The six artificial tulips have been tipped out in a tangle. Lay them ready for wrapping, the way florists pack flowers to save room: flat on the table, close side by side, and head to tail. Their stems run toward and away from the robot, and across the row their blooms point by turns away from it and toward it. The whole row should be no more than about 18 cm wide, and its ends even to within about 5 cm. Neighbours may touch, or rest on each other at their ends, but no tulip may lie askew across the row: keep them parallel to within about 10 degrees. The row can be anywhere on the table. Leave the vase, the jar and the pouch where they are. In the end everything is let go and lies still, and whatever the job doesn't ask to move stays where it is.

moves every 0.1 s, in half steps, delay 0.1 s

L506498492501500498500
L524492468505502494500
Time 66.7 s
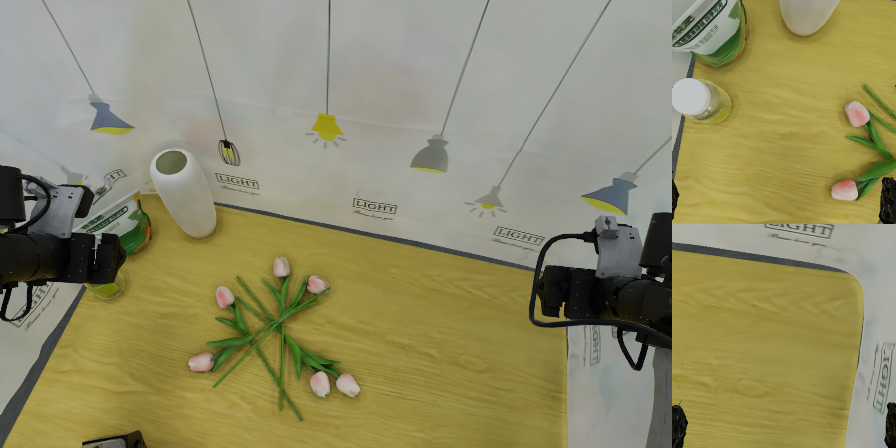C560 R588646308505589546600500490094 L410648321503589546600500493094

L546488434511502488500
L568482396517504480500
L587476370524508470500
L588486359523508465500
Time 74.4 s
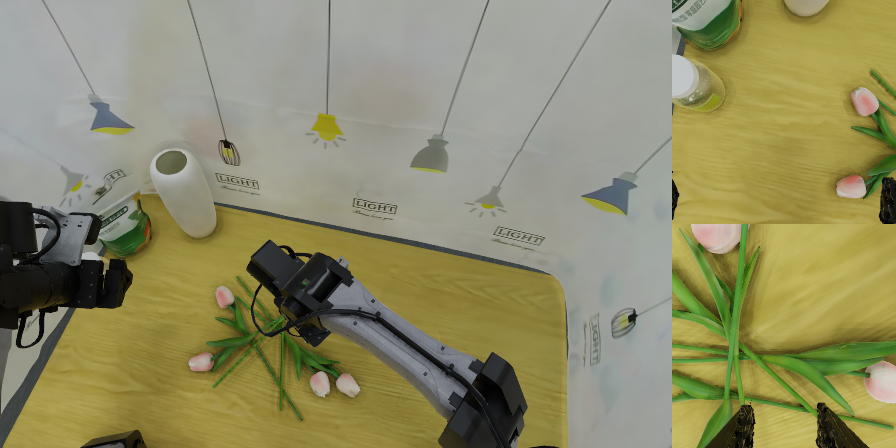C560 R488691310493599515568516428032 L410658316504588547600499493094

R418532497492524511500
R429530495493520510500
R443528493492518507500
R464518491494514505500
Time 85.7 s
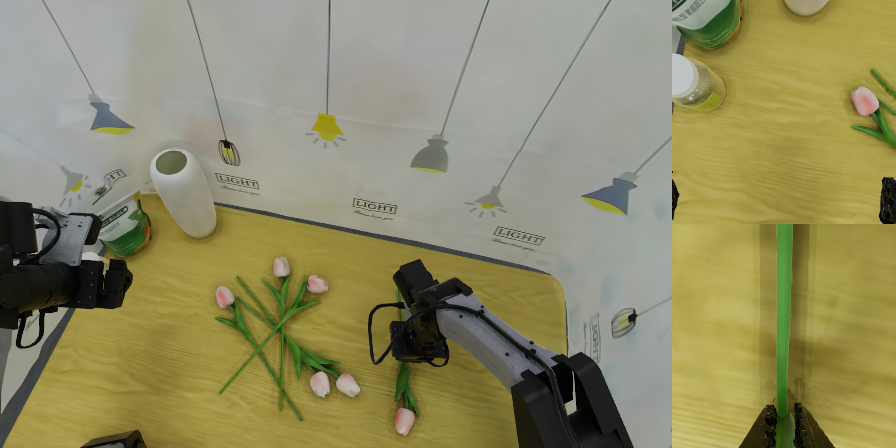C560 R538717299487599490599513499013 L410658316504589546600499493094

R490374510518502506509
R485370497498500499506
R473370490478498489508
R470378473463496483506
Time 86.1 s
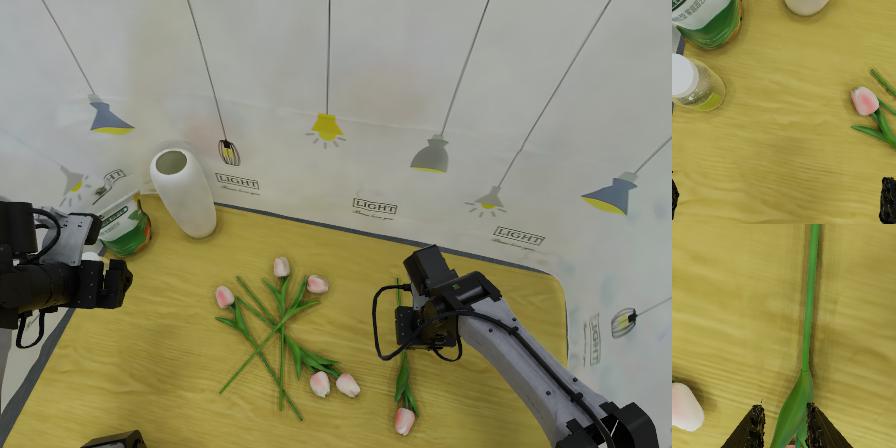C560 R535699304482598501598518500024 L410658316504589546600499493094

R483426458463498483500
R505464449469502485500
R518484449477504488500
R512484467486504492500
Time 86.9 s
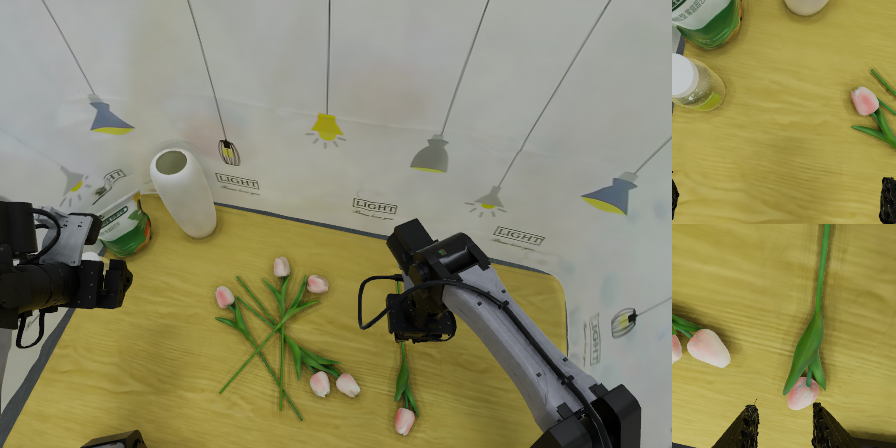C560 R533688301489598485599511499028 L410658316504589546600499493094

R500494497
hold
hold
hold
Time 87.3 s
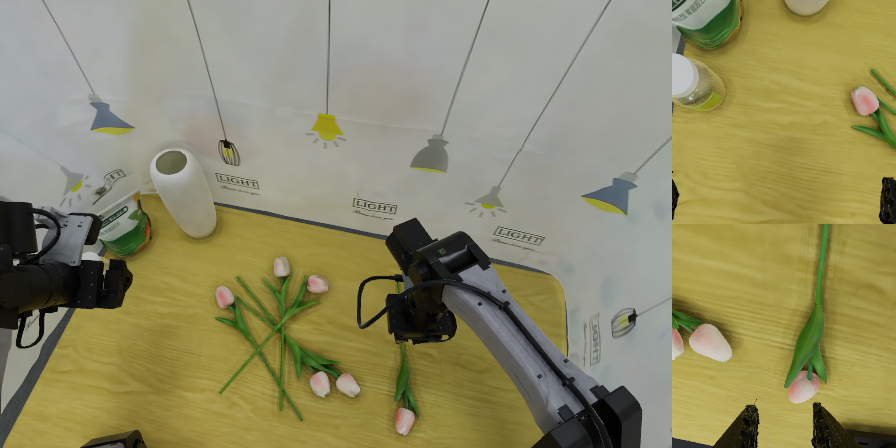C560 R532687300489598484599511499028 L410658316504589546600499493094

hold
R494500505
R483498513503504500500
R466498522504510498500
R448502531502518497500
R430508538502524497500
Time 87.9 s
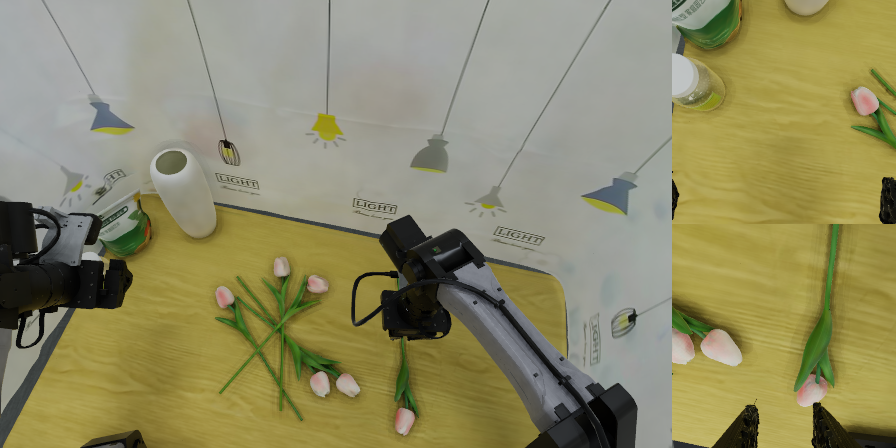C560 R529685302489598486599511497028 L410658316504589546600499493094

R413510541502532497500
R401514541502538497500
R386516541504542498500
R377522536504546498500
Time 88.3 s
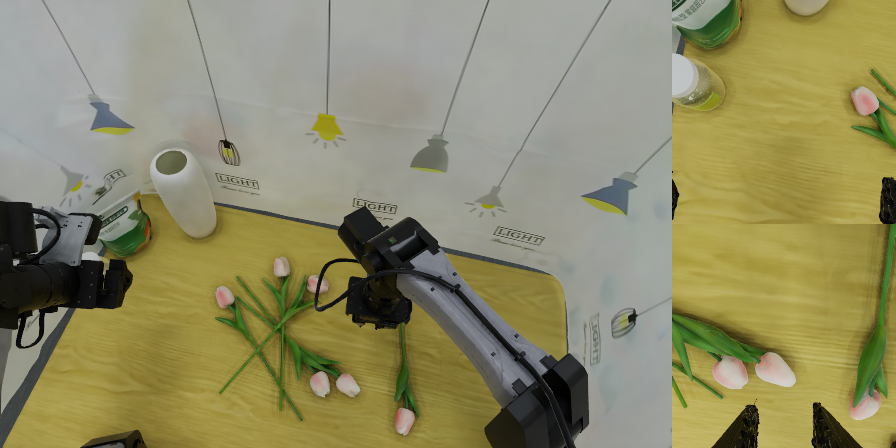C560 R514686308489599489599509485028 L410658316504589546600499493094

R371528527504550501500
R369532521503550502500
R371536515503550502500
R371536510504550505500
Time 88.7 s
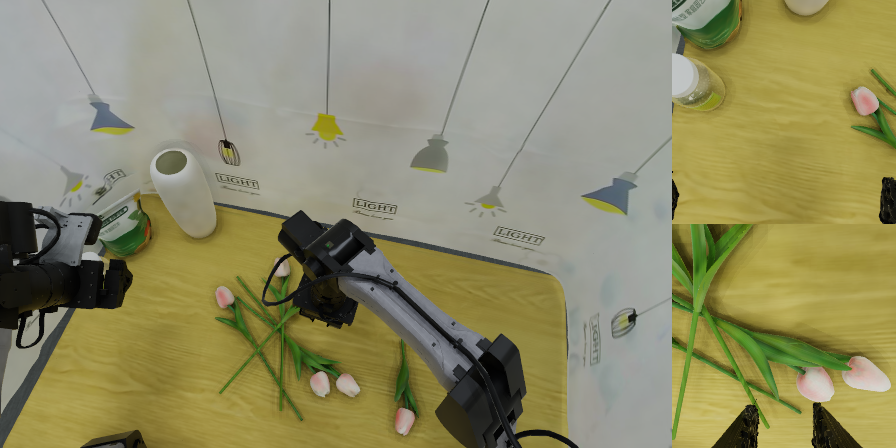C560 R493690310488599492594509467028 L410658316504589546600499493094

R383538501504548505500
R396538496502544507500
R412534498502538507500
R429530503502532507500
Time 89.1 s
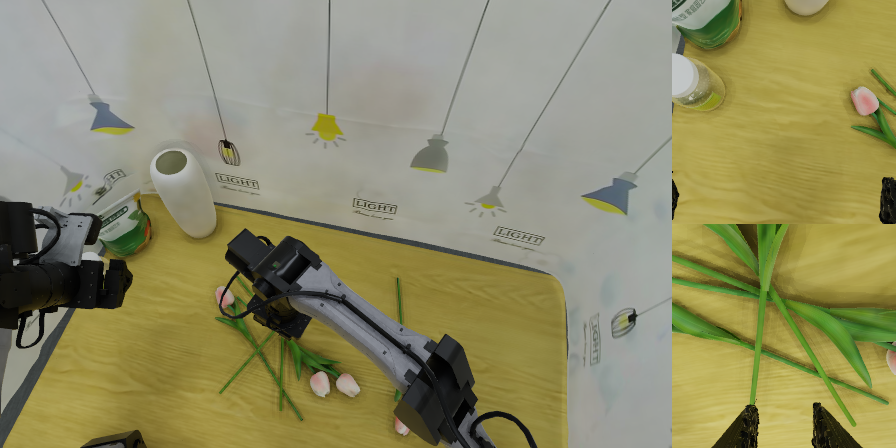C560 R475694307486599495586510450028 L410658316504589546600499493094

R451524509504524505500
R471518513502516504500
R483512517505510504500
R487512518505506504500
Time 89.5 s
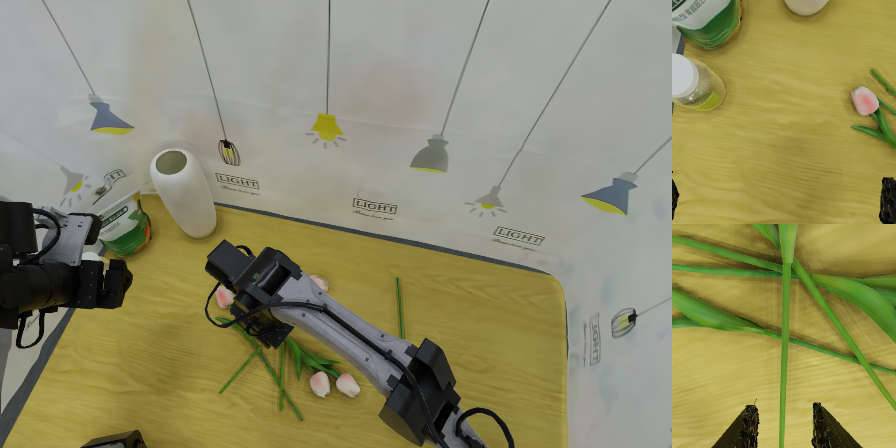C560 R469696306484599496580510441028 L410658316504589546600499493094

R489514515
R489512515
R489514515
R491514513
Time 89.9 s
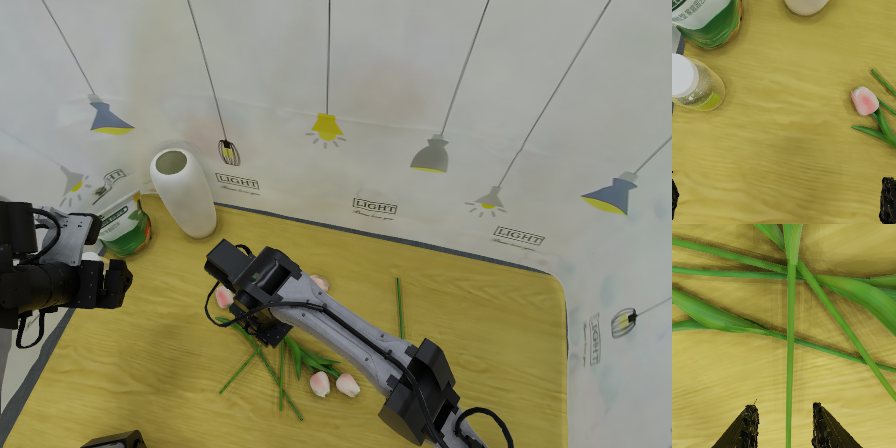C560 R468696306483599497579512440028 L410658316504589546600499493094

R496514509
R499512504
R502508501
R503506500
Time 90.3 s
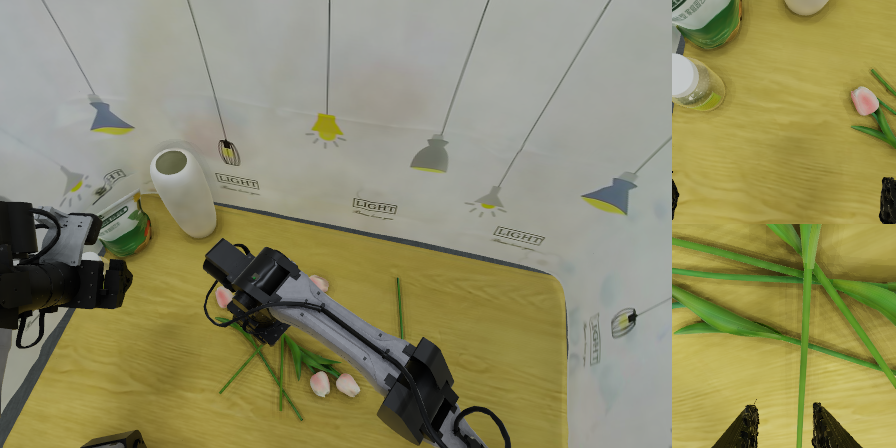C560 R467697308482598499579514440028 L410658316504589546600499493094

R504506498
R504504498
R504502498
hold
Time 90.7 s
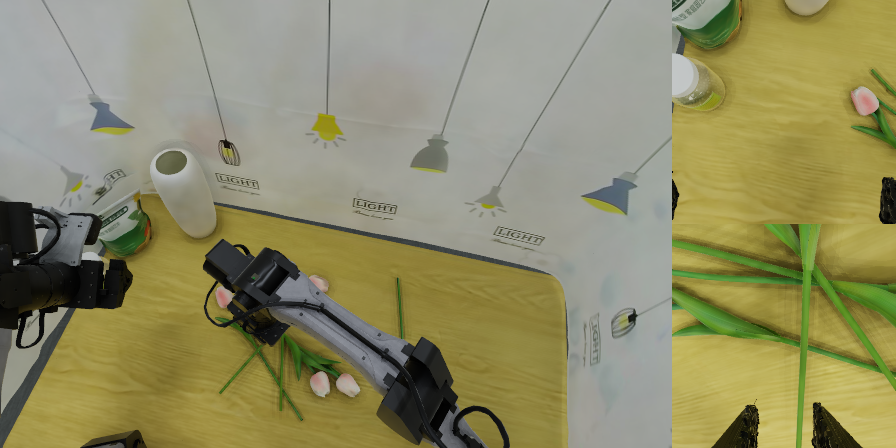C560 R467698308482598498579513440028 L410658316504589546600499493094

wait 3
R508522506496498495496
R515544516494498491500
R515568513489498487495
R515574513489496487500
R509564509493496490500
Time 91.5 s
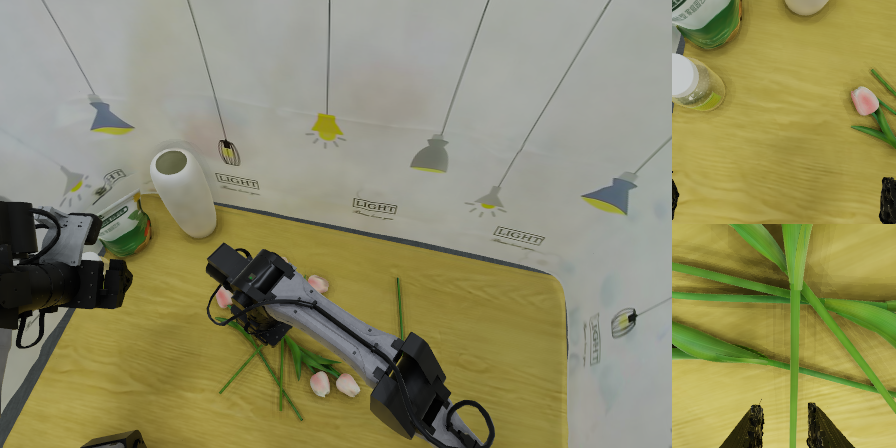C560 R468706308488599494579506439023 L410658316504589546600499493094

R500550503493494492500
R494530501497494498500
R493518502498494499500
R492506501
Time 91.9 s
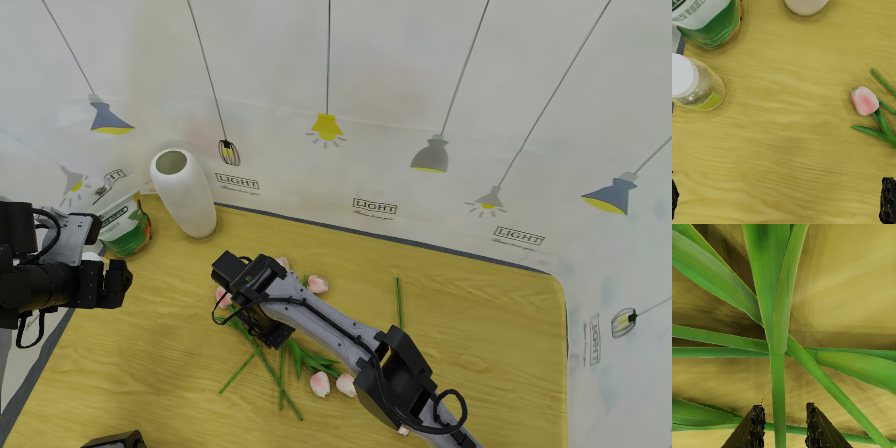C560 R470717308495599490579498439022 L410658316504589546600499493094

R490502503
R490500503500494503500
R492500504
R492498504500496503495
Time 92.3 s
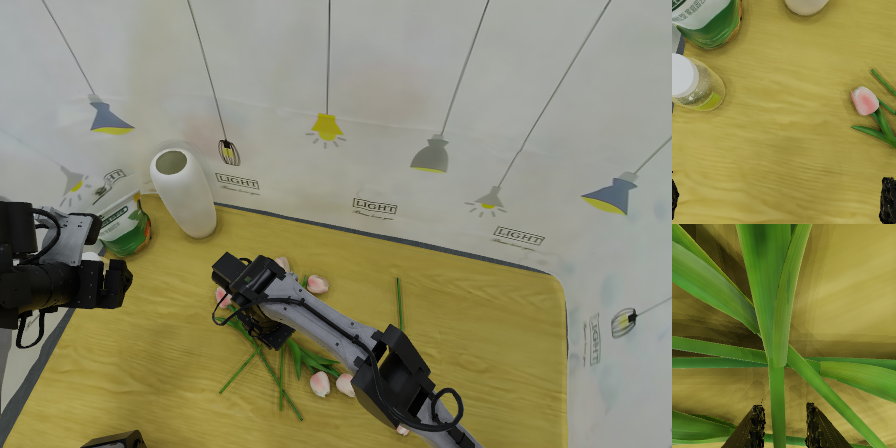C560 R470718308495599489579497439022 L410658316504589546600499493094

R493492502500496503495
R492488504502496504494
R492488504502496504494
R496492502500496503494
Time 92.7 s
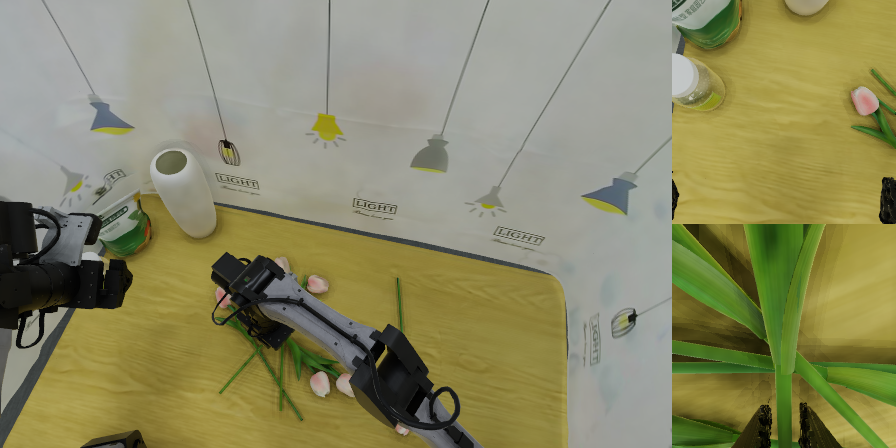C560 R469719309495599489580498439015 L410658316504589546600499493094

R498496499500496500495
R500498497498498499495
R504500495498498499495
R506502495497500498495
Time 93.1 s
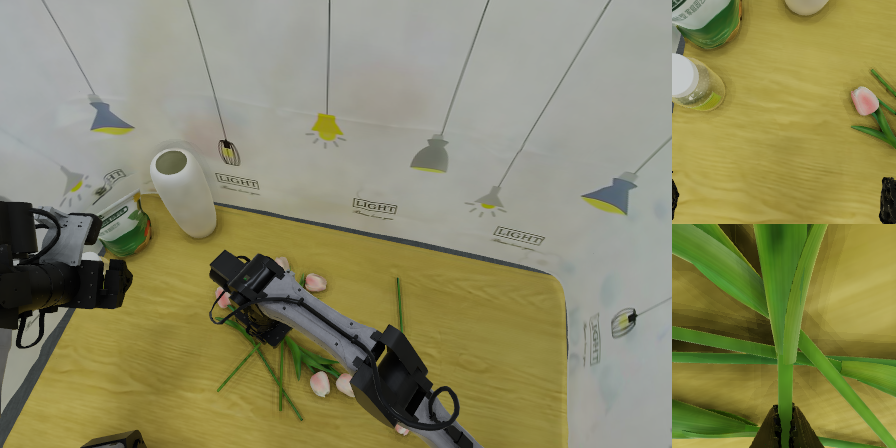C560 R468718310493599491581500441005 L410658316504589546600499493094

R508502493
R508502493
R506486495500500500507
R504468495503500502500
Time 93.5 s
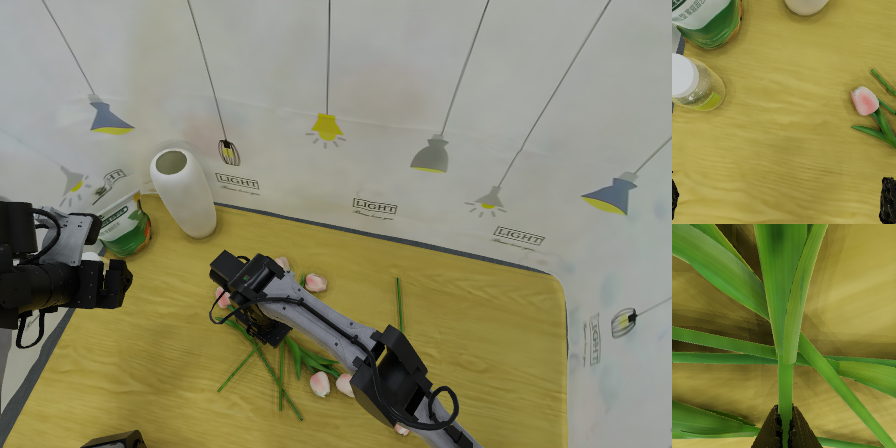C560 R468718309494599490581499441005 L410658316504589546600499493094

R502424497516500499500
R503378500527502497500
R500380503527502500500
R495396506524504505500
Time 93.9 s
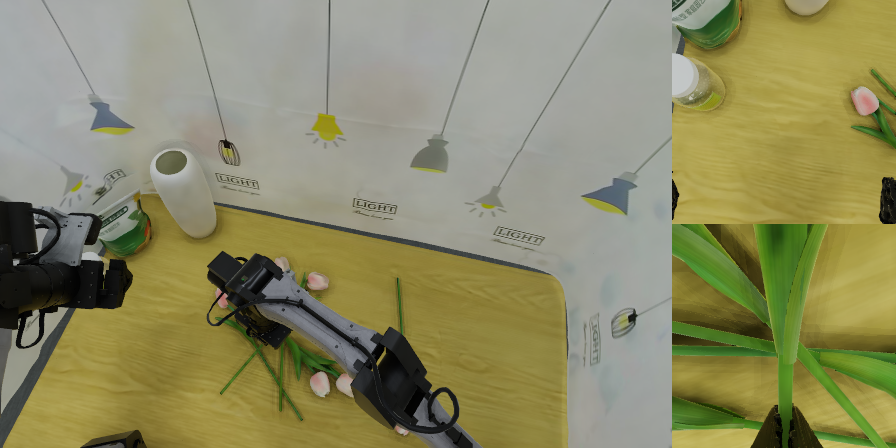C560 R470716309498600491581497442005 L410658316504589546600499493094

R505432506515506503500
R505450511512508504500
R500452510511506505500
R497452510511506505500
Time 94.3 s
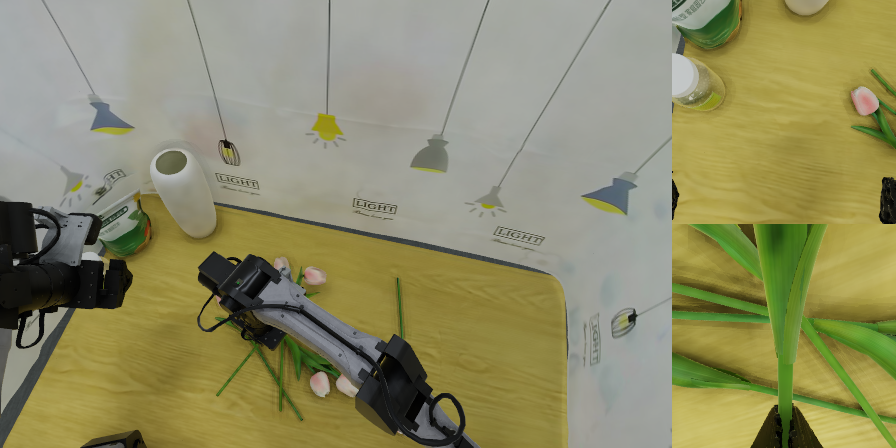C560 R469709308498600497582500443005 L410658316504589546600499493094

R497454510510506507500
R496460509510504507500
R498476506506502505500
R499496502
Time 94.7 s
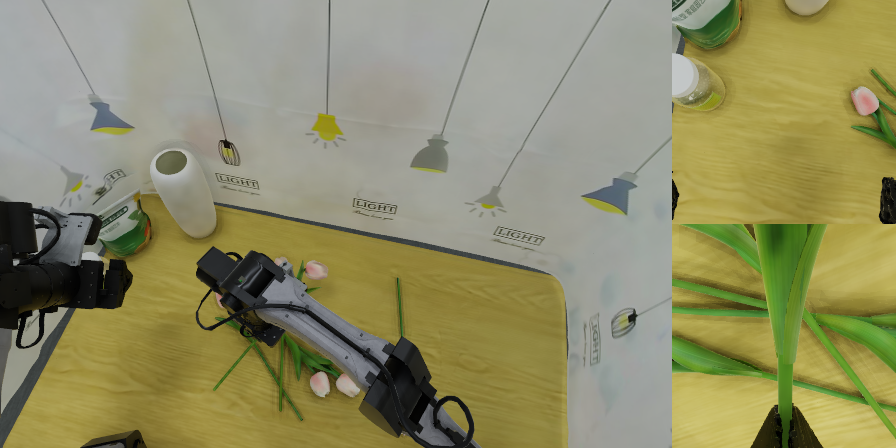C560 R469702309496600502581505441005 L410658316504589546600499493094

R500514500
R500520500
R497518500
R496514502
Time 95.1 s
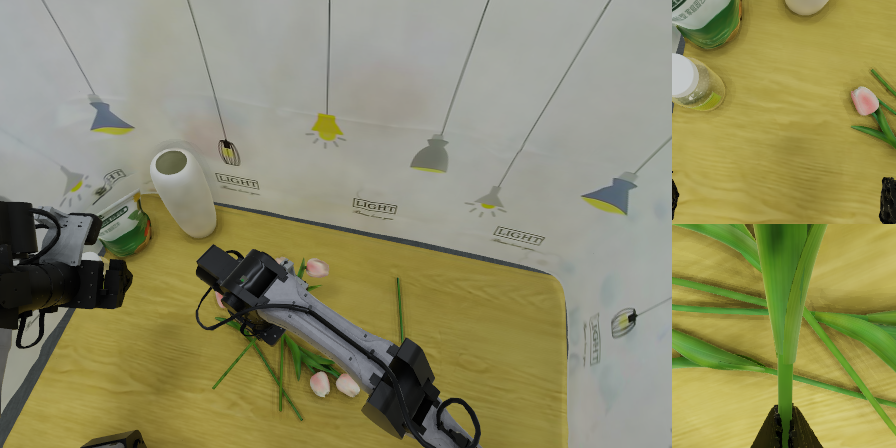C560 R469701309495600503580505441005 L410658316504589546600499493094

R496512502
R496512502
R496512502
R496512502
R497512500
R498512499
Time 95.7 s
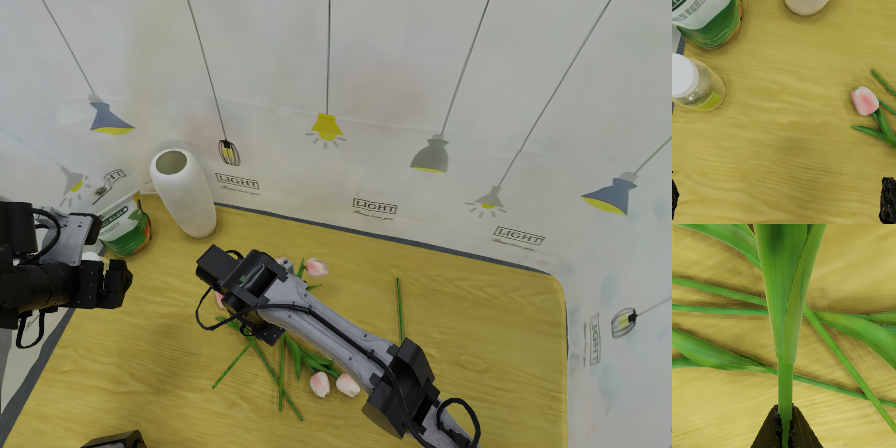C560 R469701310495600503580506441005 L410658316504589546600499493094

R500512500
R500510500
R501510498
R501508498
hold
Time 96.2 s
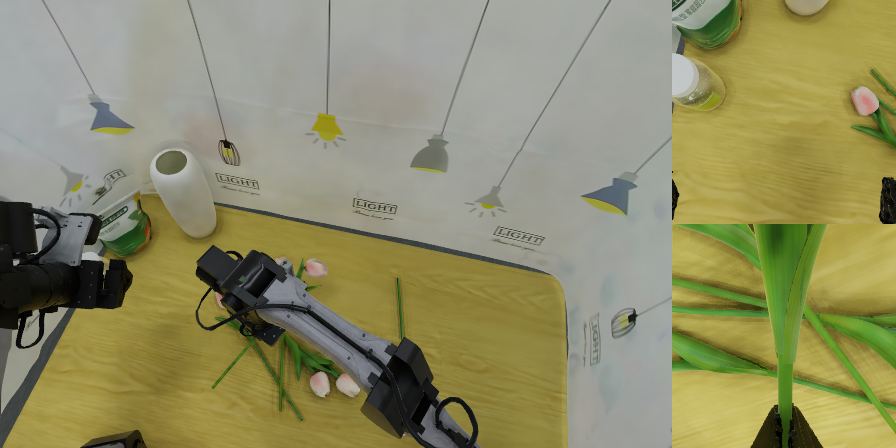C560 R469702310495600503580506441005 L410658316504589546600499493094

hold
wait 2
R528494496498490499500
R553488492497482498500
R571472487497472500500
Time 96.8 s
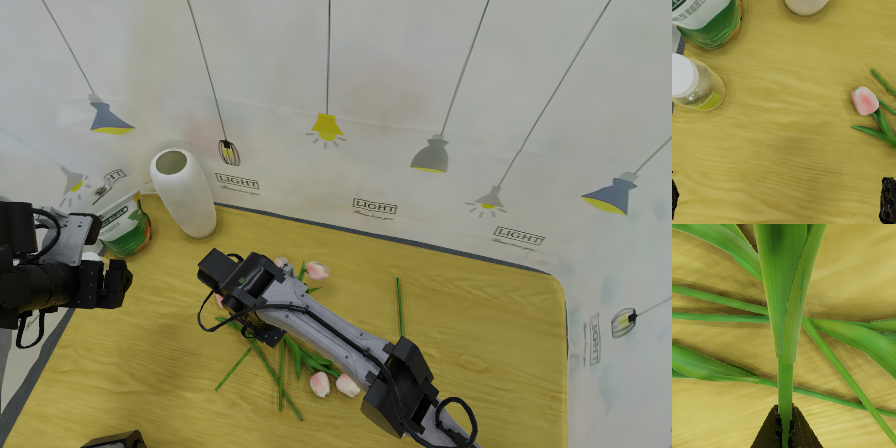C560 R470705309497600502581503441005 L410658316504589546600499493094

R565432503505468514500
R560416509509464521500
R560426506507462520500
R560448499504458515500
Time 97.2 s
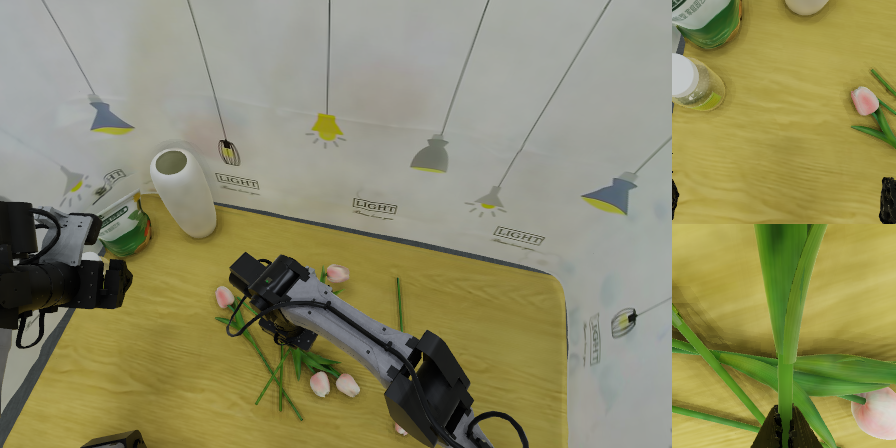C560 R486706306504600496588494453005 L410658316504589546600499493094

R562462496503458512500
R565466493502456511500
R566464494503456512500
R564462497505454514500
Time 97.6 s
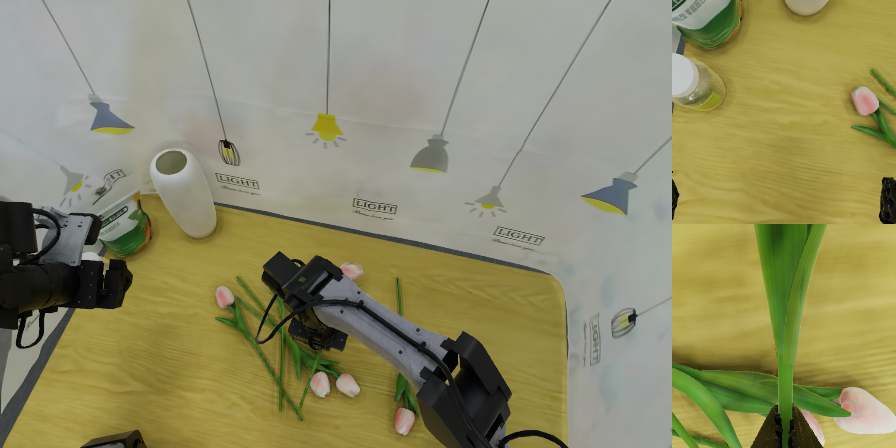C560 R499706304506600494595492471005 L410658316504589546600499493094

R564466497505454514500
R564470497505456511500
R566472498505460511500
R566478498507470510500
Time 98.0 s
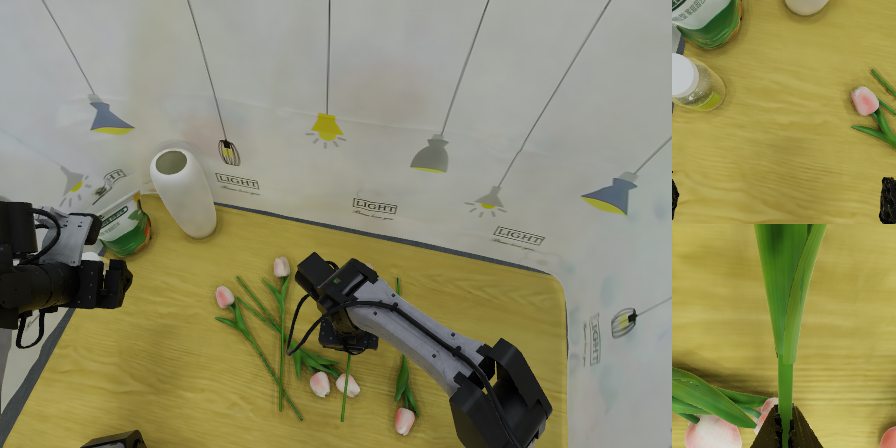C560 R510706302507600493599492487005 L410658316504589546600499493094

R567482499509480511500
R555502503509488511500
R540518507512490511500
R517538510512492511500
